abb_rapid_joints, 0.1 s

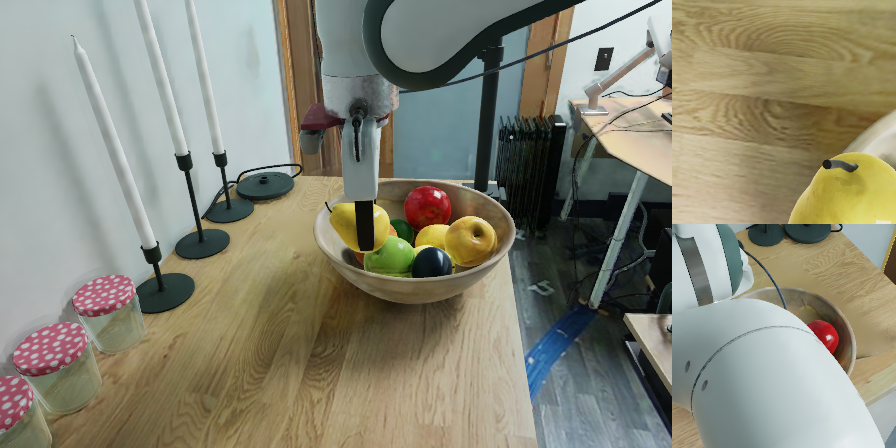R joints -10 6 -2 -104 0 111 31, 582 -120 179, -1 2 -100, 4 -100 -2, 71. Camera 526 432 510, 15 -85 -51, -99 -14 -7
MoveAbsJ [-9.8,6.3,-2.0,-104.0,0.0,110.5,30.9], vmax, fine, tool0;
g_MoveTo 71.4;

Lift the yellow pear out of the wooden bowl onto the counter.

MoveAbsJ [-8.0,8.3,-0.7,-102.3,-0.4,111.0,36.2], vmax, fine, tool0;
g_MoveTo 66.3;
